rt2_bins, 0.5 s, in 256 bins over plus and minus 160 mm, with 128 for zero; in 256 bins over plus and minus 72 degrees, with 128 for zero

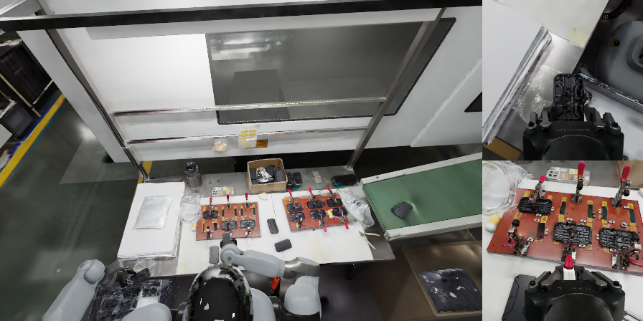R 426 30 338, 56 6 -82, 13 -99 1, 19. L 241 513 367, 13 -25 -96, -89 -45 0, 56. Camera -60 -54 1649, 64 -2 -77, -6 -100 -3

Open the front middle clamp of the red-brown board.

0 141 127 135 128 128 128 238 56 198 90 127 128 140 156
